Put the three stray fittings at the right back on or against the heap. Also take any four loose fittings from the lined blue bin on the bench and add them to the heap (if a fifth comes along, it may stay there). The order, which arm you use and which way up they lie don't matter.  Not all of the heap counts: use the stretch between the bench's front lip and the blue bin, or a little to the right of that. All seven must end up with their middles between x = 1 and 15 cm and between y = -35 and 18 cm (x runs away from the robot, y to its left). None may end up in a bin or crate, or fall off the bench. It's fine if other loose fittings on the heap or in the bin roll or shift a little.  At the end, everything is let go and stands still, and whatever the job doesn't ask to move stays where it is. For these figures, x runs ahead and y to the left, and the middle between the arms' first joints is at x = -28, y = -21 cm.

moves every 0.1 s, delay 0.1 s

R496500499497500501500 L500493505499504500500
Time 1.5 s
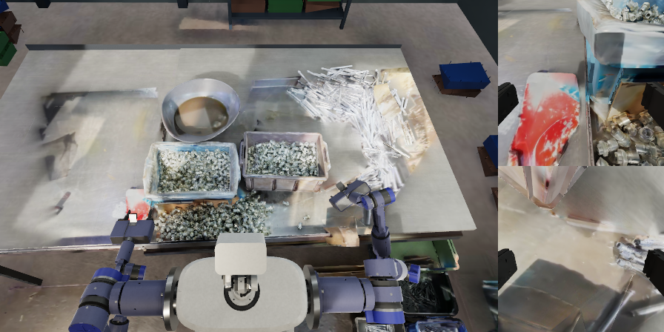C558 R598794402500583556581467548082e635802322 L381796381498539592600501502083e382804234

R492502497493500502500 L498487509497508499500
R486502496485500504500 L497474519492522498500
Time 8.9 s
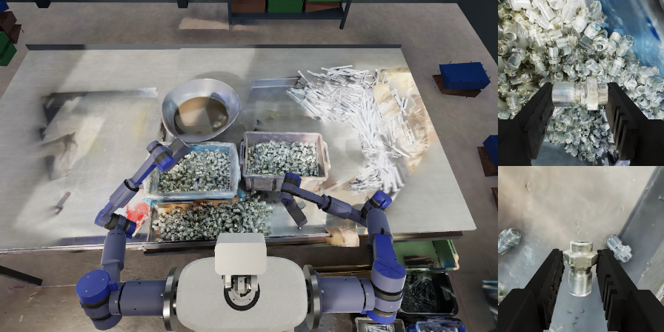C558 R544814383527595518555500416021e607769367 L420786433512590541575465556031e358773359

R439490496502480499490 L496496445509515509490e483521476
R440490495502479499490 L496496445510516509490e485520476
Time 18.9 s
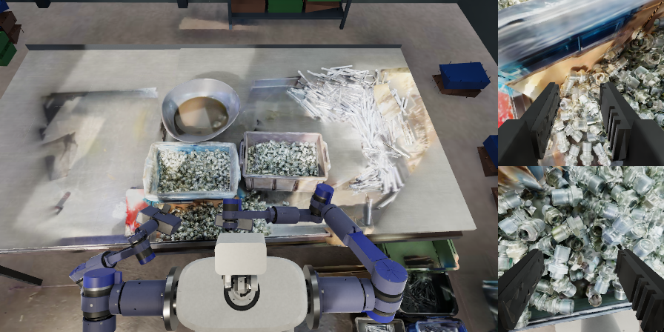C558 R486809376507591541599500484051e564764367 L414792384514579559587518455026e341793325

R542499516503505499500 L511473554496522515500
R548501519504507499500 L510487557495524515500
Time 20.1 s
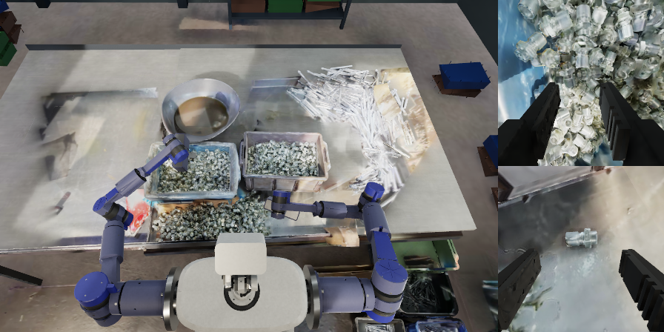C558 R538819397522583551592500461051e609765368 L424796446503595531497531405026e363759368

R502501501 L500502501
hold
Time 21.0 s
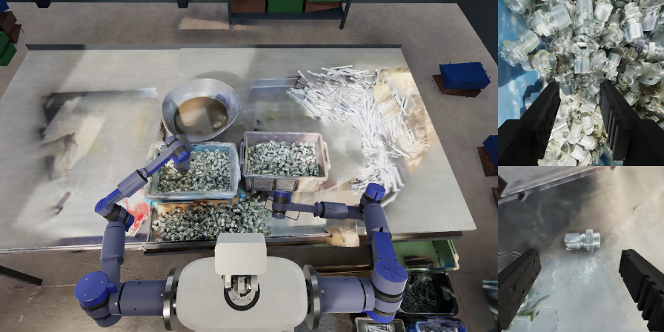C558 R539823400521583552592501461051e611766367 L425802447503595531499531405026e364761368

R505514508 L502516505
R503510505 L501512503
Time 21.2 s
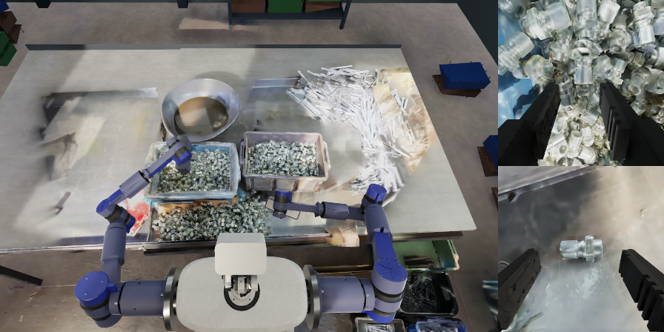C558 R541826401521583552592501461051e612767367 L425805449503595531500531405026e365763367

R502507504 L500509503
R502505504 L500508502
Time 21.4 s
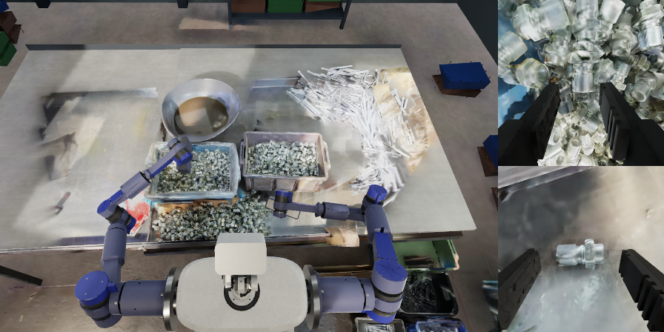C558 R541827402521583552592501461051e613767366 L425807449503595531501531405026e365764367

R501503502500500500460 L500504501500500500474
R500501500500500500460 L500501500500500500474
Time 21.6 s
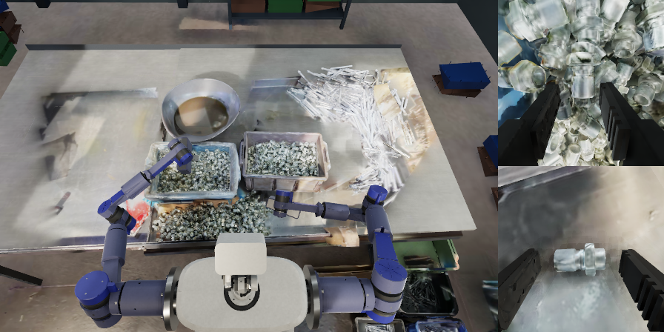C558 R541828403521583552592501461044e613767366 L425808450503595531501531405021e365764367

R500500500500500500462 L501501500500500500484
R500500500500500500469 L501501500500500500484
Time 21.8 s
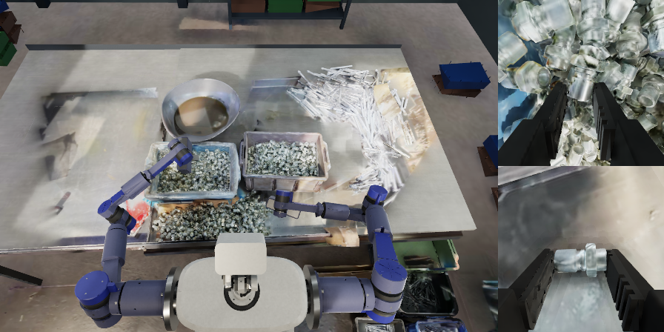C558 R541828403521583552592500461031e613767366 L425808450504595532501532405017e365764367

R500500500500500500469 L500500500500500500484
R500500500500500500469
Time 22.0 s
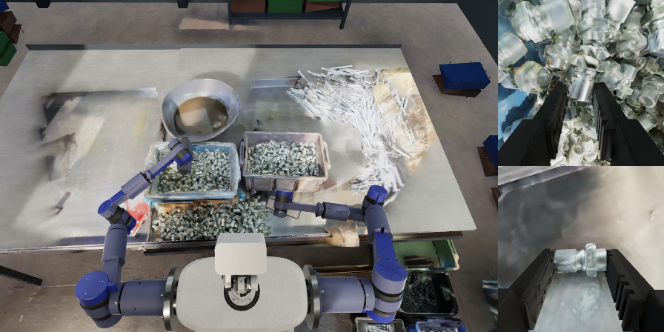C558 R541828403521583552592500461031e613767366 L425808450503595532501532405017e366764367

R499496497 L500495497
R498491494 L500489495
R495481493 L499477491
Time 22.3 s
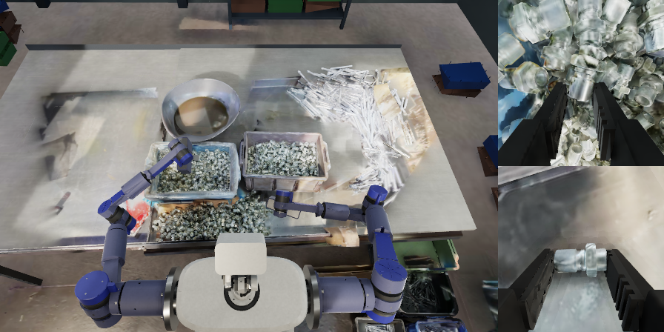C558 R542827402522583551592500461031e613767366 L426807449503595531500531405016e365763367

R493473492 L499468486
R494476496 L498473488
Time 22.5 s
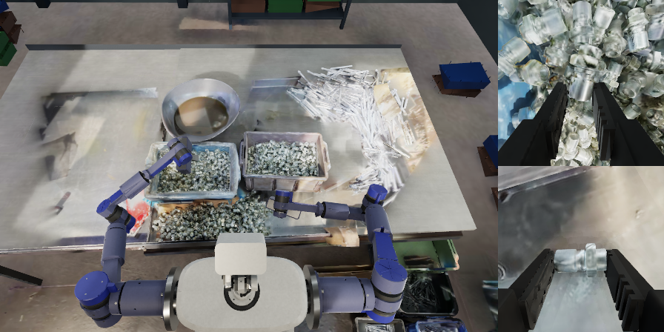C558 R541823400522583551592499461031e612766367 L426802447503595531500531405016e365762367

R496482500 L498482490
R498491500 L499491495
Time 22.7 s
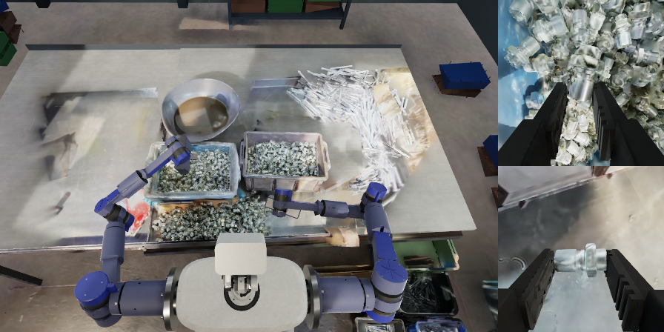C558 R540819400522583551592500461031e610764368 L426797444503595531500531405016e364761368

R499498500e499504499 L500497500
hold
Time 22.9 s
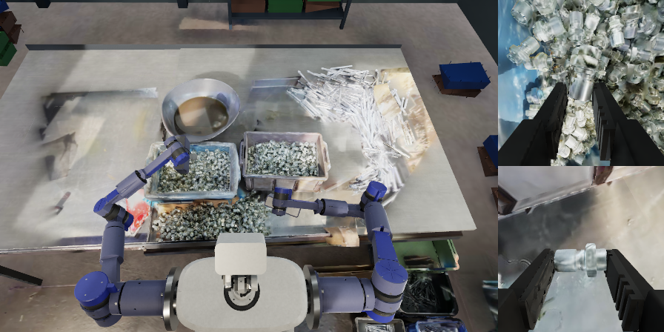C558 R539817400522583551592500461031e610764369 L426795443503595531500531405016e363760368

hold
hold
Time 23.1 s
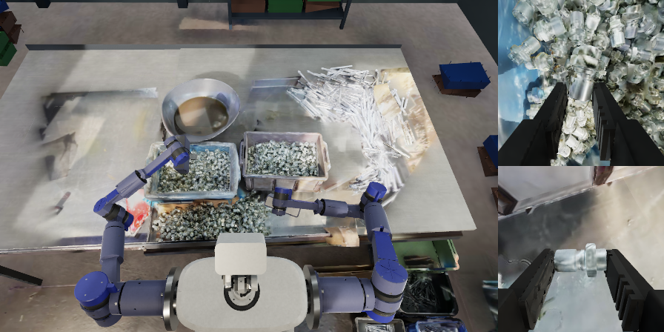C558 R539817400522583551592500461031e610764368 L426795443503595531500531405016e363760368

hold
R496499498 L500497493500499499490
R491497497 L500494486501497498490
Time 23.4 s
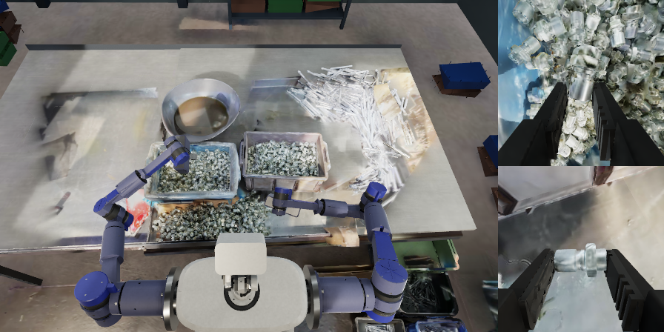C558 R539817400522583551592500461031e609764369 L426795443504595531501531405016e363760368

R479493494499497500490 L499487472503491494490
R470490490498496501490 L498482459504486491490
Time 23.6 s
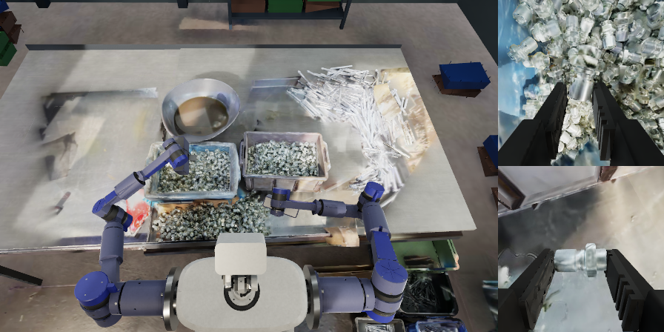C558 R536816399521583551593500462031e607764369 L426793438505594533506532406016e361762366

R461488487497495501490 L498482450505481488490
R456487486496494501490 L498483446506477484490
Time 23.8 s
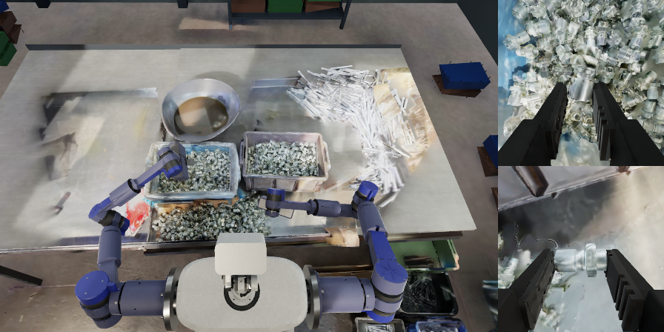C558 R527813395519585550594500466031e598764370 L426787426509592538526535410016e356768361

R453487486496494501490 L497490444507475483490
R453489485495493501490 L498492442507474483490e501540471
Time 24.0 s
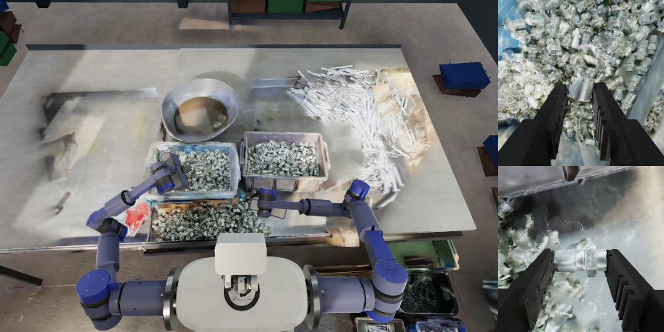C558 R517810393516586548595499470031e590764371 L425784414513588546548535420016e354775355

R453492485495492502490 L499499441506476484490e506541470
R452495484495492502490 L498505442506477485490
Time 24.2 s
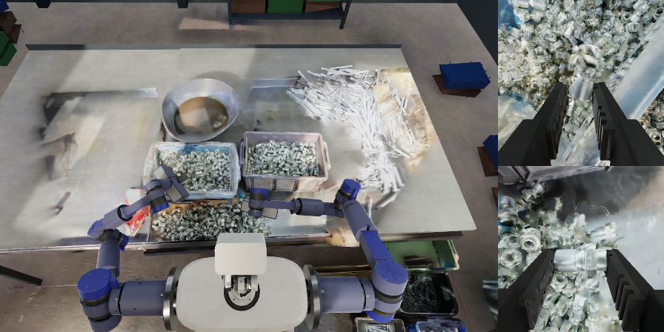C558 R509809390513588546597499474031e583763371 L424783405514585551563532430016e354781351

R454498485496493501490 L499518445502480486490
R455500485496494501490 L500530449499483487490
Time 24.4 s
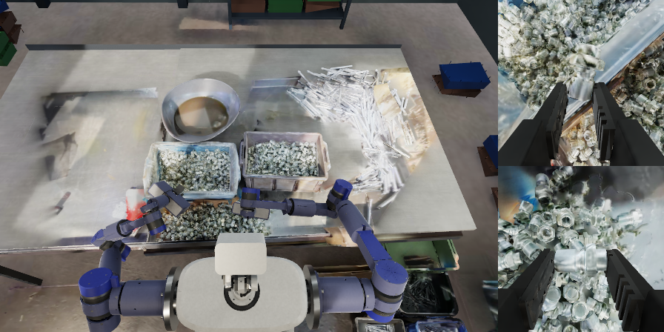C558 R497808386509590543598499481031e574762370 L424786390514581558580525446016e355791341

R464501488497496501490 L500543459492482484490
R472501491498497501490 L499553469486480481490
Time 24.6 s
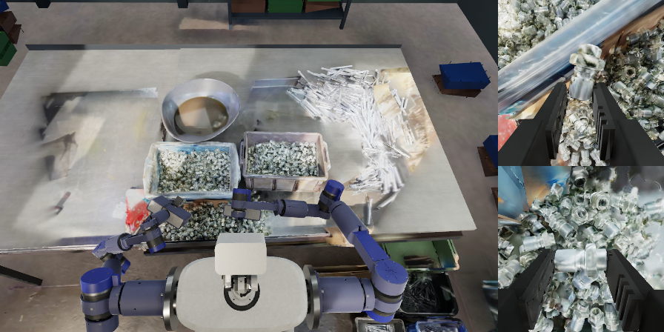C558 R489808384507591541599499484031e567762369 L424794380516581556589512457016e354798330

R483509496 L499551481489486487490
R491517500 L501547490493493493490
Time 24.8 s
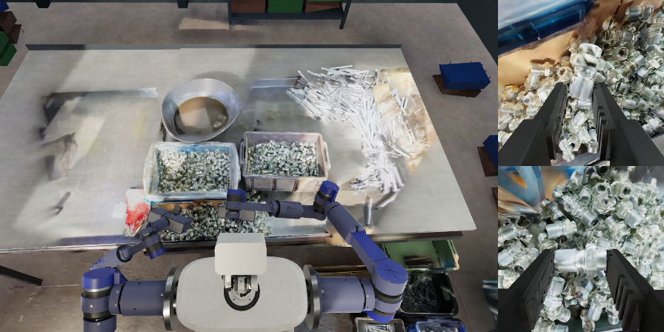C558 R485809383506591540599500486031e564762368 L424803377518584552594501466016e353803320

R497515501 L501531496497497497490
R500510501 L501518500e499505481
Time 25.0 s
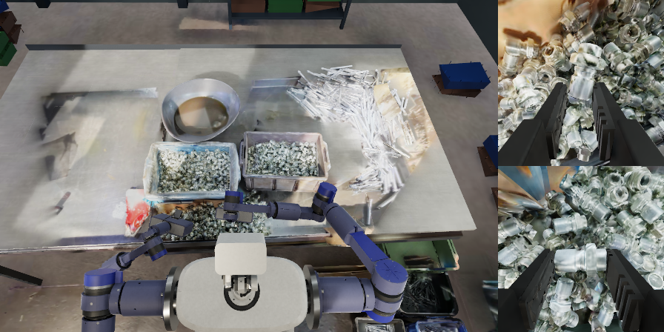C558 R484813383506591540599500486031e563763367 L424813375520585549595495470016e350805310

R500505501500500500514e501507497 L500508502500500500514e503504491
R500501501500500500513e500506497 L500503500499500500513
